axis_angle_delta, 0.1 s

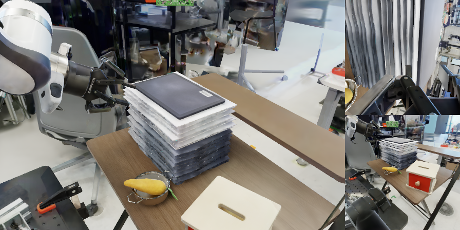R 533 177 236, 87 -14 -48, 48 0 88, 44. Camera 240 -432 572, 50 70 -51, 81 -58 0

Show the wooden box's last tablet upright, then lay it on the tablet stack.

position: 0.2 -0.1 -0.1; rotation: -0.49 -0.50 -0.72 0.1; gripper: 4.4
